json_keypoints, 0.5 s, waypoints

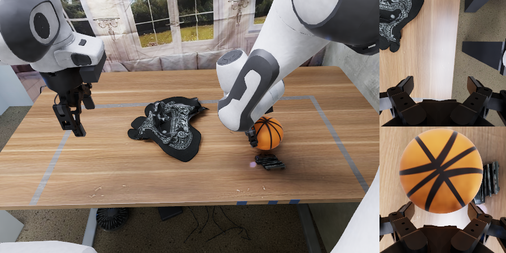R 483 -212 55, 2 -32 -95, -100 -4 -1, 85. L 349 246 296, 0 0 -100, -100 0 0, 85. Camera -65 15 678, 70 -2 -72, -6 -100 -3
{"right": {"points": [480.8, -174.1, 168.3, 535.4, -210.0, 54.8, 430.5, -214.3, 54.3]}, "left": {"points": [349.3, 246.2, 416.1, 297.0, 245.5, 296.0, 401.9, 245.9, 296.2]}}

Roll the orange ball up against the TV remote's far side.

{"right": {"points": [472.6, -179.3, 173.7, 527.3, -212.8, 59.6, 422.9, -219.6, 59.4]}, "left": {"points": [348.7, 246.9, 416.1, 296.6, 246.3, 296.0, 401.2, 246.7, 296.2]}}
